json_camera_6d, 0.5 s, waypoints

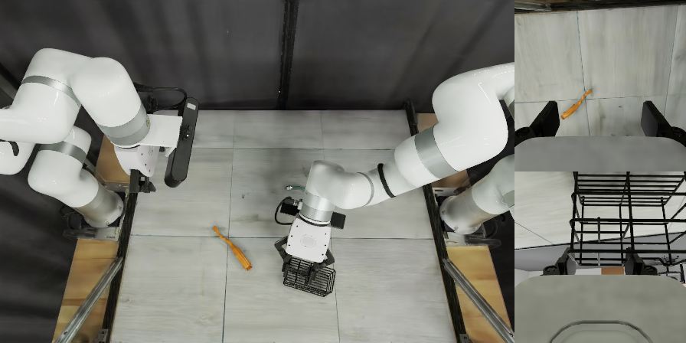R 104 265 844, -21 94 26, 96 25 -12, 58. L -228 -4 727, -2 43 90, 7 -90 43, 89. Camera 981, 0 -43 -90
{"right": {"position": [0.104, 0.265, 0.844], "rotation": [0.178, -0.229, 0.957, 0.962, 0.246, -0.120], "gripper": 0.058}, "left": {"position": [-0.228, -0.004, 0.727], "rotation": [-0.997, -0.076, 0.009, 0.072, -0.899, 0.431], "gripper": 0.089}}

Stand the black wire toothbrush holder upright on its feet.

{"right": {"position": [0.103, 0.267, 0.848], "rotation": [0.176, -0.229, 0.957, 0.962, 0.246, -0.118], "gripper": 0.080}, "left": {"position": [-0.228, -0.004, 0.727], "rotation": [-0.997, -0.076, 0.009, 0.072, -0.899, 0.431], "gripper": 0.089}}
